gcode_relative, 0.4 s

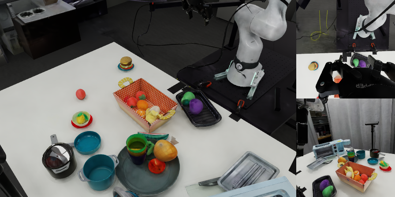R 228 -169 382, -34 2 -94, 0 100 2, 88. Camera 1099 473 878, -49 -55 -67, -75 66 1

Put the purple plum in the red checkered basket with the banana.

G91 G1 X14.2 Y24.5 Z-29.9 A-0.7 B-3.4 C5.6 S87.7
